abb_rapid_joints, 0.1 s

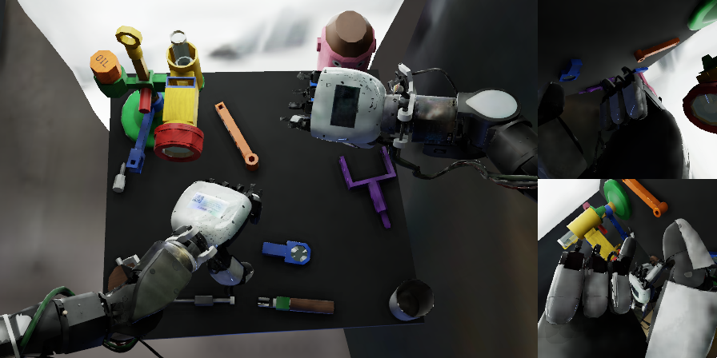R joints -15 -68 90 -84 54 -16, 519 -95 142, -12 33 -94, -19 -93 -30, 42, tips 41 100 63, 44 32 69, 24 70 -1, 38 69 -17, 50 68 -32. L joints 35 -62 40 -63 -39 108, 367 18 63, -11 -62 -78, 98 -21 2, 59, tips 21 -109 79, 21 -23 80, 20 -72 15, 37 -71 4, 53 -69 -8. Camera 150 -3 854, 37 -2 -93, -3 -100 0
T_ROB_R: MoveAbsJ [-15.2,-68.1,89.9,-84.0,53.9,-16.4], vmax, fine, tool0;
T_ROB_R: g_MoveTo 42.2;
T_ROB_R: Set_thumb [41.4,99.8,62.6];
T_ROB_R: Set_index [43.8,32.3,68.9];
T_ROB_R: Set_middle [23.6,69.5,-0.9];
T_ROB_R: Set_ring [38.0,69.5,-16.5];
T_ROB_R: Set_little [49.8,67.9,-31.9];
T_ROB_L: MoveAbsJ [35.1,-62.4,40.4,-63.1,-39.4,108.3], vmax, fine, tool0;
T_ROB_L: g_MoveTo 58.5;
T_ROB_L: Set_thumb [21.0,-109.1,78.6];
T_ROB_L: Set_index [20.5,-23.2,80.1];
T_ROB_L: Set_middle [20.2,-72.3,15.2];
T_ROB_L: Set_ring [37.0,-70.7,3.6];
T_ROB_L: Set_little [53.2,-68.6,-7.9];

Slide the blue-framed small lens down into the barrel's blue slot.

T_ROB_R: g_MoveTo 39.9;
T_ROB_R: Set_thumb [41.4,100.1,62.7];
T_ROB_R: Set_index [43.8,32.0,68.9];
T_ROB_L: MoveAbsJ [35.8,-64.7,41.3,-64.2,-40.5,107.7], vmax, fine, tool0;
T_ROB_L: g_MoveTo 55.3;
T_ROB_L: Set_thumb [20.9,-109.9,78.6];
T_ROB_L: Set_index [20.4,-22.6,80.1];
